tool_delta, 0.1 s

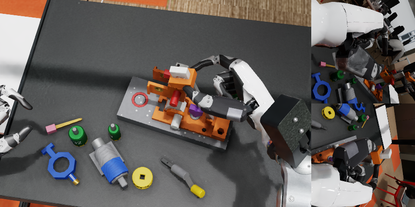R 55 537 281, -95 17 27, 29 5 96, 29, tips 11 81 183, 0 125 182, -11 82 116, -28 85 117, -46 87 119. L -192 545 217, 99 9 6, 3 37 -93, 24, tips 6 -83 183, -4 -125 180, -16 -84 118, -33 -83 117, -51 -87 118. Camera 765, 0 91 41, 100 0 0

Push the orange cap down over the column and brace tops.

R514514501500523505471t500500500i500500500 L500500500500500500504t500500500i500500500m500500500
